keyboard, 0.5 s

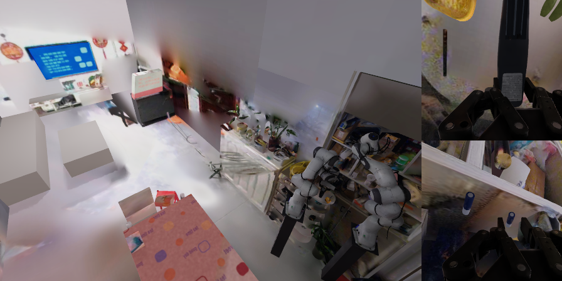R 1406 1204 1483, 29 76 59, -90 1 43, 31. L 1263 1793 1424, -2 100 2, -78 -3 62, 42. Camera 1805, 0 61 79, 100 0 0

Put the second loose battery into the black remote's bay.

R> d1 f9 L> x40
